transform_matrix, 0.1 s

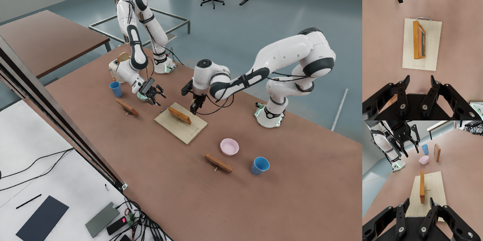R 437 -117 182, -26 72 -65, 94 3 -34, 65. L 393 141 226, -2 -5 -100, -100 -2 2, 66. Camera 1017 493 1056, -48 -37 -80, -60 80 -1
right matrix: 0.222 0.941 -0.257 0.437 0.696 0.032 0.718 -0.117 0.683 -0.338 -0.647 0.182; gripper: 0.065
left matrix: 0.019 -1.000 -0.021 0.393 -0.998 -0.018 -0.054 0.141 0.054 0.022 -0.998 0.226; gripper: 0.066

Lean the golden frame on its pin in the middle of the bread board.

right matrix: 0.232 0.938 -0.258 0.428 0.701 0.023 0.713 -0.125 0.674 -0.346 -0.652 0.183; gripper: 0.064
